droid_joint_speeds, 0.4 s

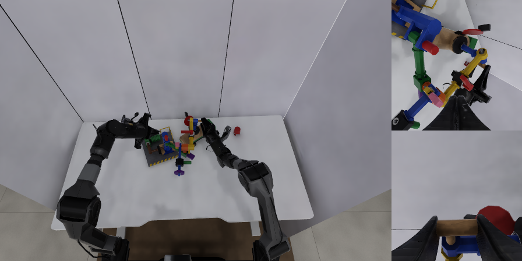R joints 25 131 -74 -4 -57 95, 543 -50 180, 89 46 7, 3 8 -100, 34. L joints -7 92 -86 -37 57 -51, 406 153 302, 45 -56 -70, 66 -32 68, 0. Camera -105 -28 1071, 56 1 -83, 2 -100 -1

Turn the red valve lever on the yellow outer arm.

[0.00, 0.06, -0.01, 0.00, -0.05, 0.00, 0.68, 0.00, 0.00, 0.00, 0.00, 0.00, 0.00, 1.00]
